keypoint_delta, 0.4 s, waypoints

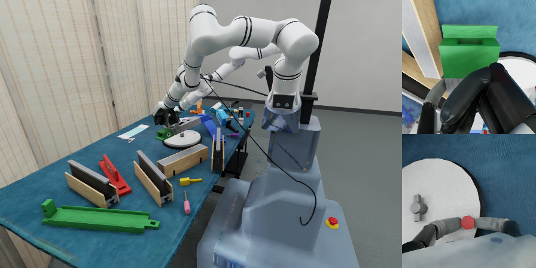R -172 450 1083, -9 85 -51, -89 16 43, 18, tips -2 96 119, -15 113 148, -15 87 76, -34 79 72, -51 80 66. L -132 357 872, 37 92 11, -65 18 74, 64, tips 5 81 136, 19 137 152, 21 87 84, 37 78 73, 54 80 67. Camera 486, 0 40 92, 100 1 0

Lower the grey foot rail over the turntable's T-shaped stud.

R500500500484503507516497492t500500500i500500500 L530495532508494476456514551t500500500i500499500
